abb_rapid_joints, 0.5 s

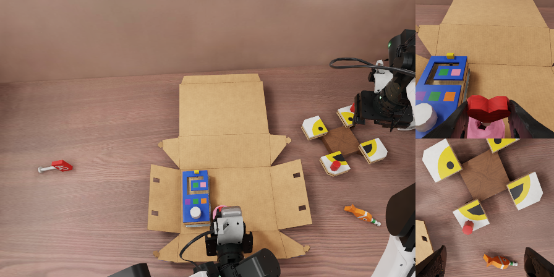R joints -11 118 123 -85 0 -2, 416 -330 214, 15 -4 -99, -18 -98 1, 59. L joints -70 95 31 15 -62 -46, 250 13 102, 94 2 -35, 3 -100 2, 33. Camera 10 55 898, 49 -1 -87, -4 -100 -1
T_ROB_R: MoveAbsJ [-10.9,117.9,122.9,-85.4,-0.2,-2.3], vmax, fine, tool0;
T_ROB_R: g_MoveTo 59.2;
T_ROB_L: MoveAbsJ [-70.4,95.3,31.3,14.9,-61.8,-46.1], vmax, fine, tool0;
T_ROB_L: g_MoveTo 32.6;

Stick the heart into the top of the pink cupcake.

T_ROB_R: g_MoveTo 59.9;
T_ROB_L: MoveAbsJ [-70.1,99.1,31.5,14.8,-61.5,-45.9], vmax, fine, tool0;
T_ROB_L: g_MoveTo 0.0;
